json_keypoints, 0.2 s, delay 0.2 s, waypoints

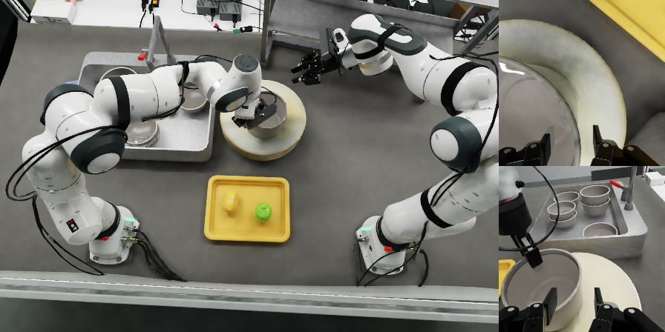R 523 -149 293, -5 82 -57, 100 0 -9, 46. L 387 13 176, 1 -3 -100, -63 78 -3, 47. Camera -190 7 1220, 35 0 -94, 4 -100 1
{"right": {"points": [529.6, -247.8, 361.3, 490.2, -149.5, 295.9, 555.9, -149.3, 289.9]}, "left": {"points": [385.3, 16.6, 295.8, 365.6, 39.2, 174.9, 407.7, -12.8, 176.8]}}

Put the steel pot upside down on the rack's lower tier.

{"right": {"points": [528.5, -245.4, 359.3, 489.8, -147.0, 293.7, 555.3, -147.3, 287.6]}, "left": {"points": [380.6, 24.1, 339.9, 362.2, 46.5, 218.8, 404.1, -5.1, 221.2]}}
